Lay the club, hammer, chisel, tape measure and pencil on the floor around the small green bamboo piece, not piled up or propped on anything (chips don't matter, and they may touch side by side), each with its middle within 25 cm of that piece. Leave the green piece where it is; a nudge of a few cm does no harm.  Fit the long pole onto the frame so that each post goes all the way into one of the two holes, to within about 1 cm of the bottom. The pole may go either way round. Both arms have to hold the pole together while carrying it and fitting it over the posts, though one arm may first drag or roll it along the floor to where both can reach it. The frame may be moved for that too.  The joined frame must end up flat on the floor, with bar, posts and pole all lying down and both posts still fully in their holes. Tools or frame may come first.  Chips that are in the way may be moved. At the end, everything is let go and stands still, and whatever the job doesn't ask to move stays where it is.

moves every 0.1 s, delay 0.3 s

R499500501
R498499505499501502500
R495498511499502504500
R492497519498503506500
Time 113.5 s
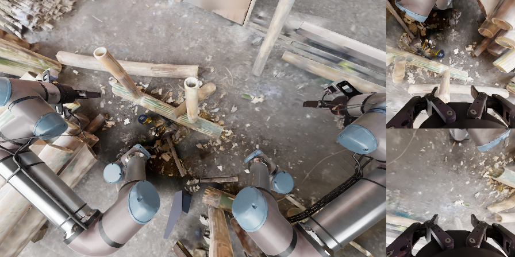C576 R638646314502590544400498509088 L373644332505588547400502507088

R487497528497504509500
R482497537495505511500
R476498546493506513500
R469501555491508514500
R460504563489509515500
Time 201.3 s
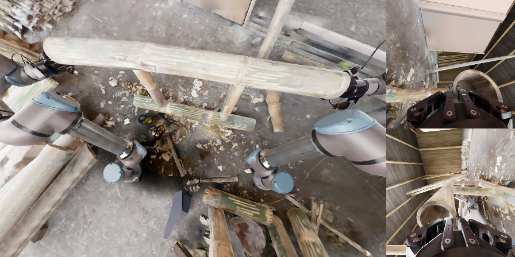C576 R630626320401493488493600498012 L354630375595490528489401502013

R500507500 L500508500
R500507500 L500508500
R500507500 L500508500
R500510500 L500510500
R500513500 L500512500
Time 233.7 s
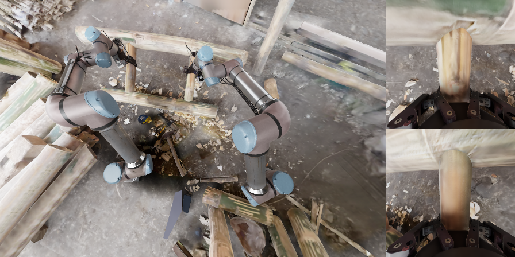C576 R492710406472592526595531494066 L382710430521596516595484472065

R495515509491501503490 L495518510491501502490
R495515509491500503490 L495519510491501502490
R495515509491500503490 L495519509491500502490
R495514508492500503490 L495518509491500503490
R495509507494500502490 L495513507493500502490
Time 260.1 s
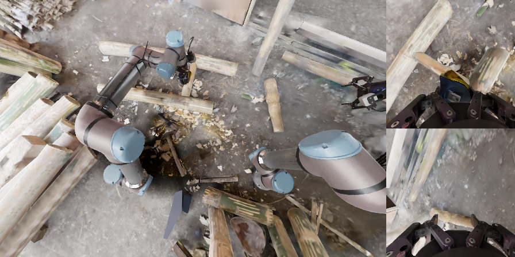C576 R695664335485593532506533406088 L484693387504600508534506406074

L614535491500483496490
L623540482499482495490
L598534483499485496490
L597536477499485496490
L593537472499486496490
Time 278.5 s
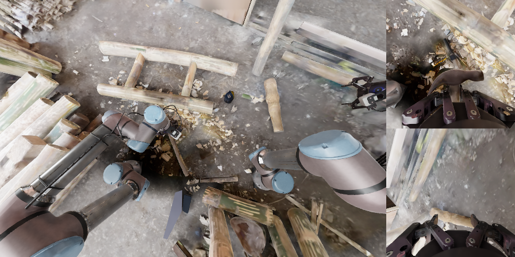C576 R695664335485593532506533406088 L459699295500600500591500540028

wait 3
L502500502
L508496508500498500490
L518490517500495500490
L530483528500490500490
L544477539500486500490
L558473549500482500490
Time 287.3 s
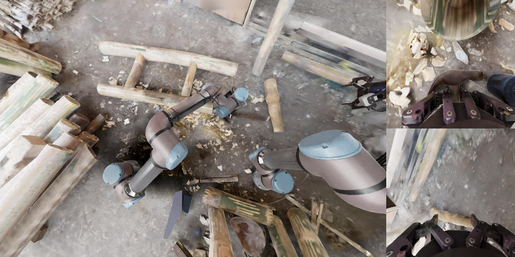C576 R695664335485593532506533406088 L563742339500600500516500599028

hold
L500501500500500500518
L500501500500500500518
L500499500500500500518
L500498500500500500518
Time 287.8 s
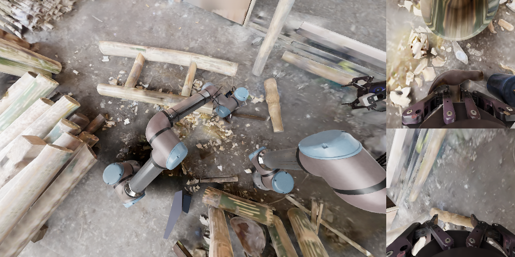C576 R695664335485593532506533406088 L563742339500600500516500599028

L500497500500500500514
L500496500
L498473499
L497450498
L488430493500500500494
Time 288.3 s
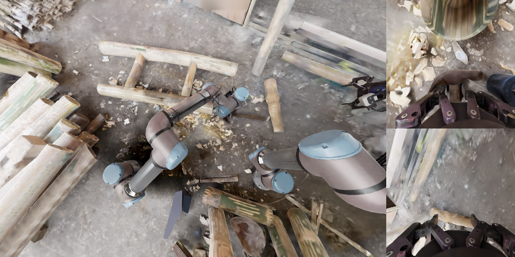C576 R695664335485593532506533406088 L563742339500600500516500599046

L480417488500500499494
L471413484500500499487
L475432486500500500487
L471433484500500500492
L469431482500500500487
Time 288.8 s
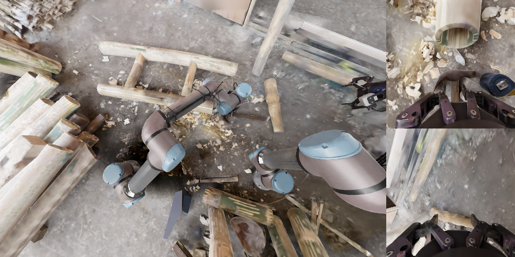C576 R695664335485593532506533406088 L560725338500600500516500599040

L465425480500500500492
L461418478500500500488
L469436483500500500488
L468434482500500500493
L477453487500500500494
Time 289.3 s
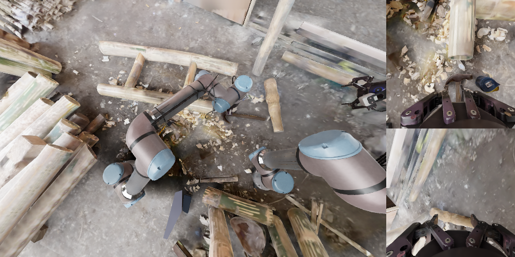C576 R695664335485593532506533406088 L553706333501600500516500599030

L483467491
L489480495
L494490497
L496495499
L497497499
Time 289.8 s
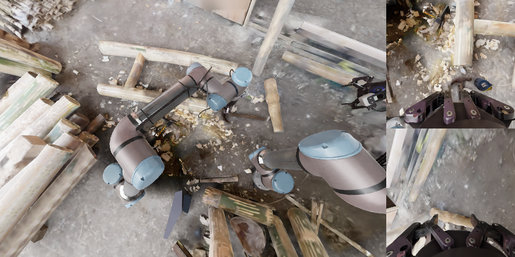C576 R695664335485593532506533406088 L545689328501600500517500599020

L498498500
hold
hold
hold
hold
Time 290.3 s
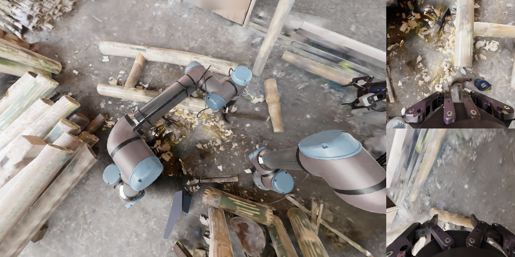C576 R695664335485593532506533406088 L543687328501600500516500599020

hold
L498501501500499500500
L490503505500497500500
L478506511500493500500
L462509517500489500500
L446513523500484500500
L429518526500480500500
L413523526500476500500
L399528523500473500500
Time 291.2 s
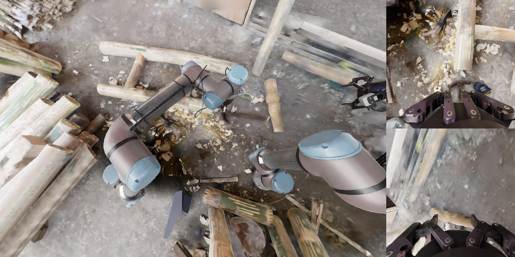C576 R695664335485593532506533406088 L537689331500600499510501599020

L387533516500470500500
L378539508500468500500
L404531502500475500500
L400535494500474500500
L397539485500472500500
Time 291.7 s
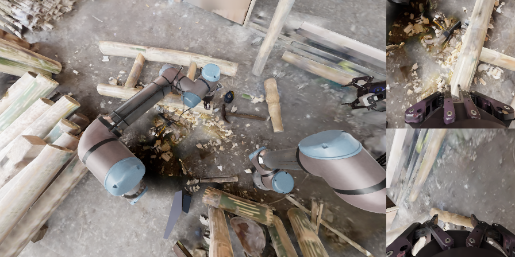C576 R695664335485593532506533406088 L512695338500600499487501599020

L388545475500469500500
L383551464500467500500
L410541468500474500500
L413543461500474500500
L418544455500475500500
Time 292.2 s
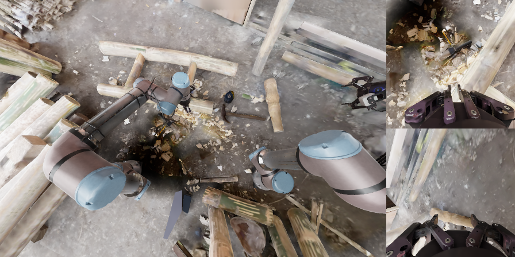C576 R695664335485593532506533406088 L480707336500600500459501591020

L418547449500474501500
L422549444500474501500
L430547443500475501500
L441542447500478500500
L454535455500482500500
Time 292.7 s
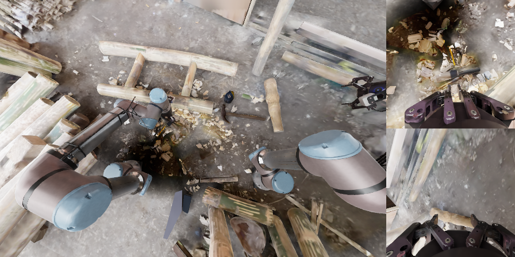C576 R695664335485593532506533406088 L452720324500600500435500576020

L467525466500487500500
L480516478500492500500
L489509487500495500500
L495505493
L498503497
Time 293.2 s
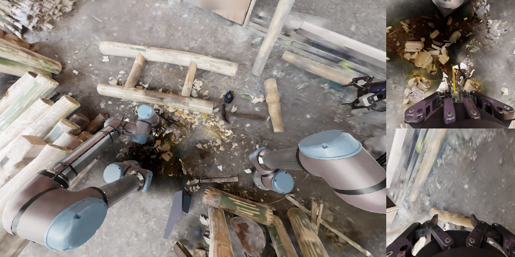C576 R695664335485593532506533406088 L435732309500600500420500560020

L499501499
hold
hold
hold
L500508502
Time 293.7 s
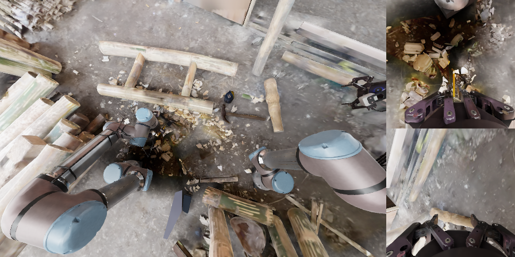C576 R695664335485593532506533406088 L433734308500600500418500558020

L499522504500502500500
L499529505
L499526504
L499519502
L500511501
L500506500
L500503500
hold
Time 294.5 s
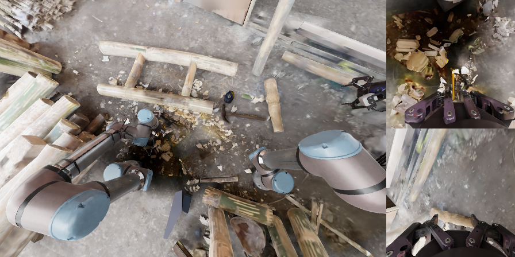C576 R695664335485593532506533406088 L433740309500600500419500559020

hold
hold
hold
L500501500
hold
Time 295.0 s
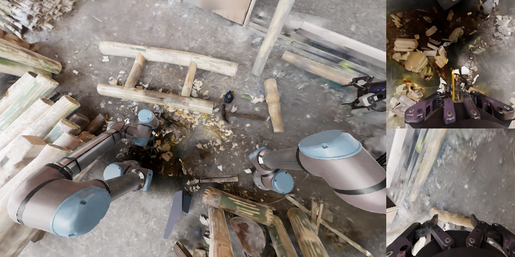C576 R695664335485593532506533406088 L433741309500600500419500559020

L500502500
L500503500
L500503500
L500503500
L500503500
L500503500
L500504500
L500504500
L500504500
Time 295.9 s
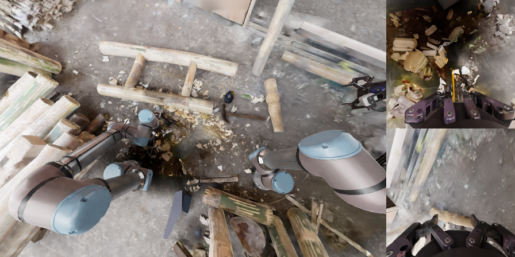C576 R695664335485593532506533406088 L433742309500600500419500559020

L500503500
L500503500
L500503500
L500503500
L500504500
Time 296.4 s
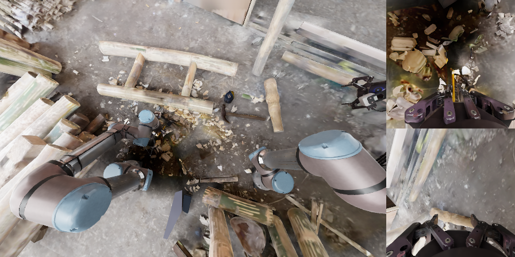C576 R695664335485593532506533406088 L433743309500600500419500559020

L500504500
L500504500
L500503500
L500503500
L500503500
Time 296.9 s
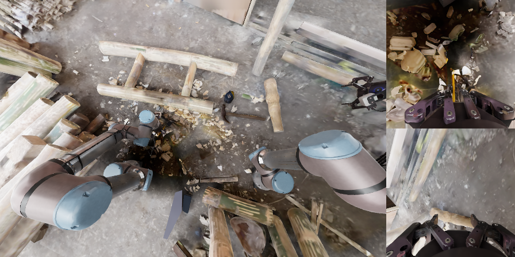C576 R695664335485593532506533406088 L433744309500600500419500559020

L500503500
L500504500
L500504500
L500504500
L500500500
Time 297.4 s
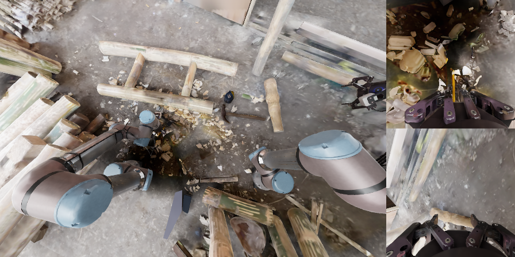C576 R695664335485593532506533406088 L433745309500600500419500559020

hold
L500499499
L500498499
hold
hold
hold
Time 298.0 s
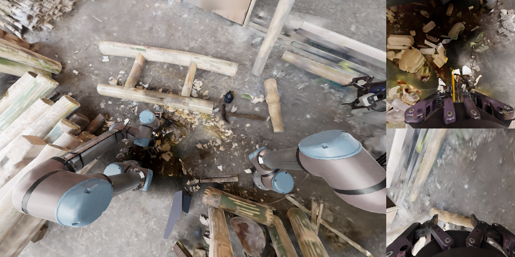C576 R695664335485593532506533406088 L433745309500600500419500559020

L500498501
L500498501501500500480
L500499501501500500480
L500500501501500500480
hold
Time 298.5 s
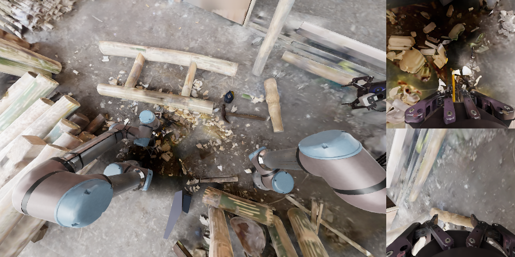C576 R695664335485593532506533406088 L433745309500600499419500559020

L500501500500500500493
hold
hold
hold
hold
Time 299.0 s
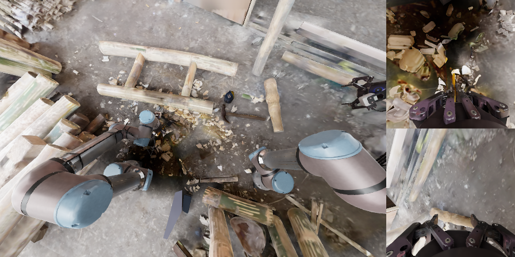C576 R695664335485593532506533406088 L433745309500600501419500559005

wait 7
L500499499499500500514
L500497499499500500511
L500497499495500493511
L500498499491500487511
L500497501492500487500
L500497502494500490500
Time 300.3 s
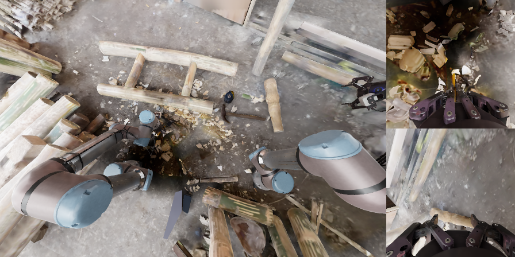C576 R695664335485593532506533406088 L433745309500600500419500559009

L500497502496500493500
L500498502498500496500
L500498502
L500498502
L500498502
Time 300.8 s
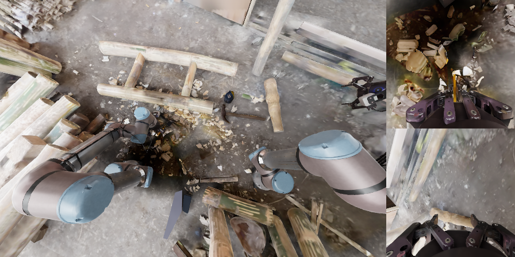C576 R695664335485593532506533406088 L433744309510599492420513559016

L500499502
hold
hold
hold
hold
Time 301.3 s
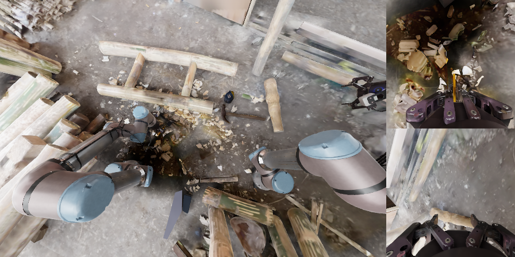C576 R695664335485593532506533406088 L433744309512599491420515559016

hold
L500502499
L500502499
L500502499
L500503498
L500503498
L500502499
L500502500
hold
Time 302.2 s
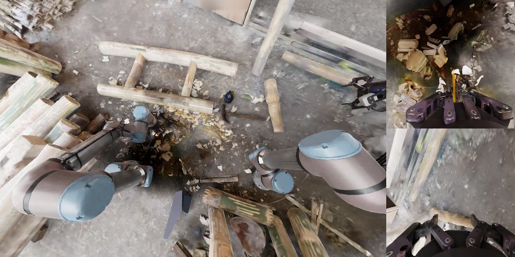C576 R695664335485593532506533406088 L433744309512599492420514559016

L500502500
hold
L500502500
hold
L500502500
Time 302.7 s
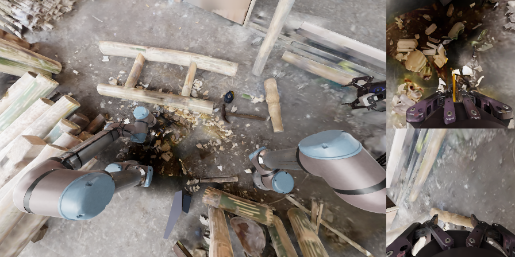C576 R695664335485593532506533406088 L433745309512599492420514559016

hold
L500502500
L500502500
L500500500
hold
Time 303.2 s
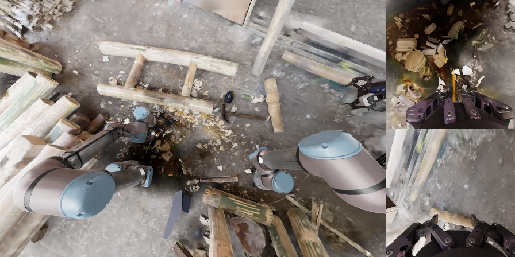C576 R695664335485593532506533406088 L433746309512599492420514559016

hold
L500499501
hold
L500499501500500500485
L500499501500500500485
L500499500500500500485
hold
L500499500500500500494
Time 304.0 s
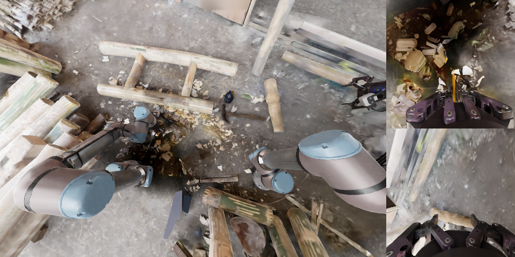C576 R695664335485593532506533406088 L433746309512599492420514559016

L500499501500500500494
L500499501501500500494
hold
hold
hold
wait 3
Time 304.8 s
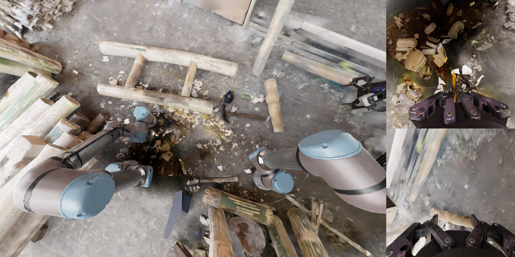C576 R695664335485593532506533406088 L433745310512599492420514559007

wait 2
L500494500
L500488500
L500476500
L500466501
L503455502
L505448502
L511439503
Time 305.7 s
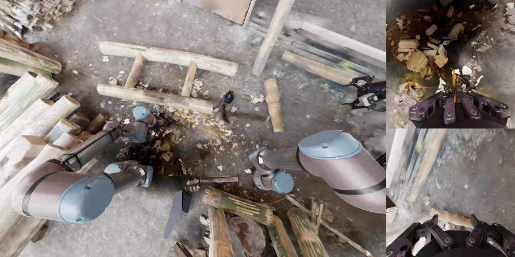C576 R695664335485593532506533406088 L433742309512599492420514559007

L515433504
L519428505
L521426506
L523424506
L523423506
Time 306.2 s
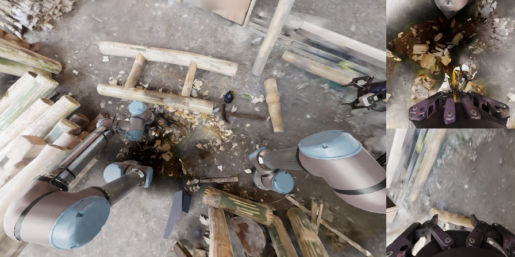C576 R695664335485593532506533406088 L435727310511599492420514559007

L518441504
L513459503
L507476502
L504487501
L502493501
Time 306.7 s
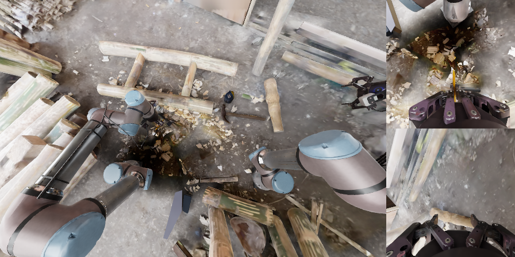C576 R695664335485593532506533406088 L441706312511599492420514559007

L501496500
L501498500
hold
hold
hold
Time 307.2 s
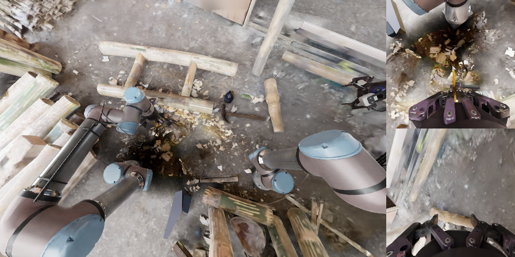C576 R695664335485593532506533406088 L443702312512599492420514559007

hold
L501500503
L506496510501503500494
L515491522502507499494
L526484536504512499494
L539479550506518498494
L553474564508523498494
L568472575509527497494
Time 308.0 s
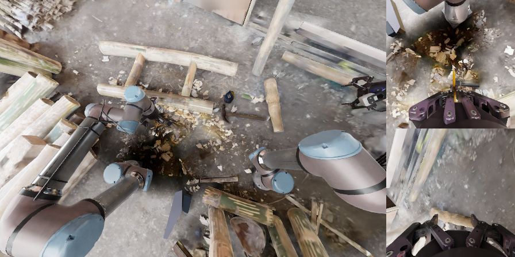C576 R695664335485593532506533406088 L444700314512599493422514560007

L584473583511531497494
L601475588512535496494
L582483568510528497494
L595488568510530497494
L608493567511532497494
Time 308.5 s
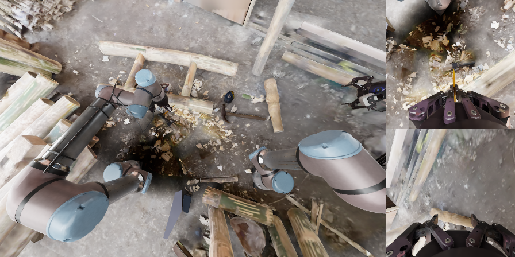C576 R695664335485593532506533406088 L464692336514599499441509581007

L589497552509526498494
L606502553511530497494
L621508550512533497494
L599509538510526497494
L616515535511530497494
